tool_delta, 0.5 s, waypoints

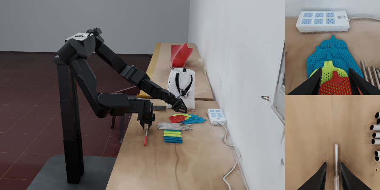R 23 804 1621, 0 96 27, 100 3 -9, 25. L 282 753 1771, 80 59 -11, -13 0 -99, 48. Camera 821, 0 34 94, 100 0 0

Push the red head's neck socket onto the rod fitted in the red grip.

R459503465496548498509 L500500500500500500499
